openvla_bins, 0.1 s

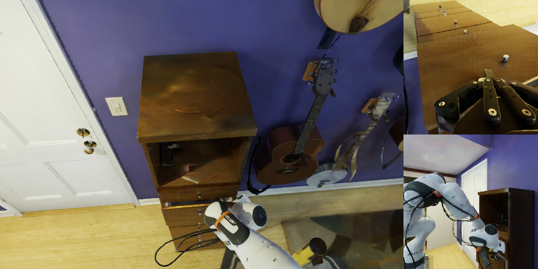R 56 354 1171, -42 20 88, -90 -20 -39, 0. Camera 1204, 0 -61 -79

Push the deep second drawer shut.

128 126 129 128 128 128 1
